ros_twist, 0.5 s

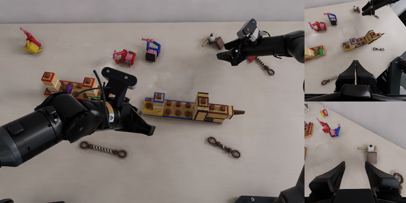R 540 -264 52, 41 68 -61, 80 -59 -12, 57. L 233 40 187, 38 -43 -82, -53 -83 19, 0. Camera -4 8 698, 47 -1 -88, -2 -100 0

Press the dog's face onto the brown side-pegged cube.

right_twist: {linear: {x: 0.049, y: -0.046, z: -0.022}, angular: {x: 0.04, y: -0.21, z: -0.10}}
right_gripper: {position: 0.057}
left_twist: {linear: {x: 0.001, y: 0.001, z: -0.001}, angular: {x: 0.00, y: 0.00, z: 0.00}}
left_gripper: {position: 0.000}
